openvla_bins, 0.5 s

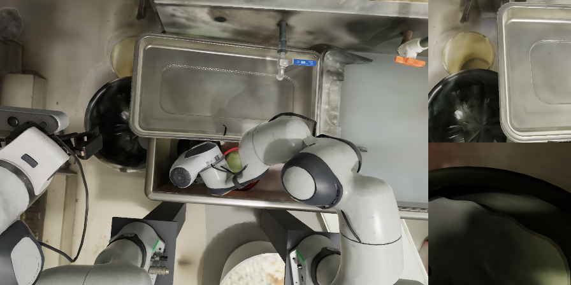R -64 37 1169, 10 -20 97, -97 20 14, 87. L -290 -31 563, 3 -42 91, 100 10 1, 88. Camera 1222, 0 -5 -100

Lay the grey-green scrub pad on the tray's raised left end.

128 128 128 128 128 128 255 128 128 128 128 128 128 255
